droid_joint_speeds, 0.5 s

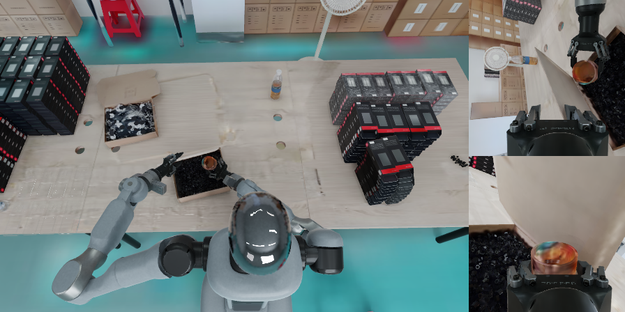R joints -48 81 -24 84 -8 -17 -2, 539 193 118, 69 66 -30, 71 -53 46, 72. L joints 127 -20 -75 -120 14 -12 22, 475 298 296, 74 -49 -47, -44 17 -88, 43. Camera -149 49 1437, 48 0 -88, -1 -100 -1

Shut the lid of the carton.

[0.26, -0.10, -0.37, -0.03, -0.33, -0.09, 0.10, 0.43, 0.00, 0.00, 0.00, 0.00, 0.00, 0.00, 0.00, 0.59]
